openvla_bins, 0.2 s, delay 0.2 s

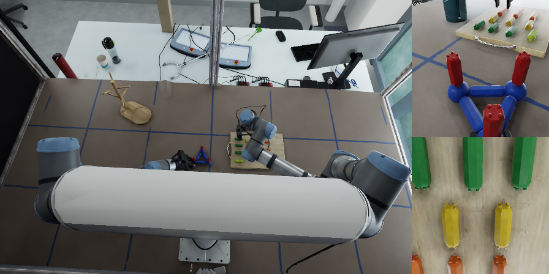R 330 20 1583, 39 41 82, 3 -90 43, 35. L -70 151 1560, 68 -5 73, 46 80 -38, 34. Camera 1489, 1 -44 -90

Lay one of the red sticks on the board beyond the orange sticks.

84 135 123 130 87 148 104 128 128 128 128 128 128 1
